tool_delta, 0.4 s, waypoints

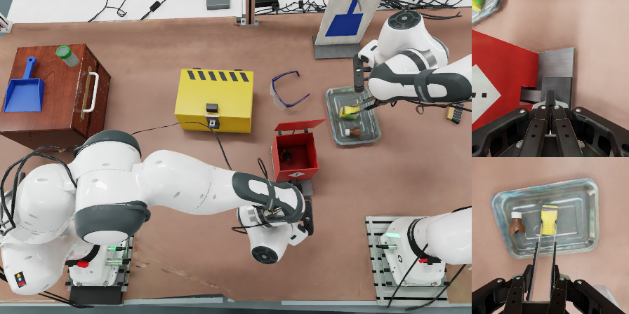R 453 886 510, 22 98 -3, 10 1 100, 37. L 164 1012 208, 37 70 61, 12 62 -78, 0. Camera 1038, -4 95 32, 100 5 0

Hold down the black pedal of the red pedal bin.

R500501497500500500463 L492508510498498500501
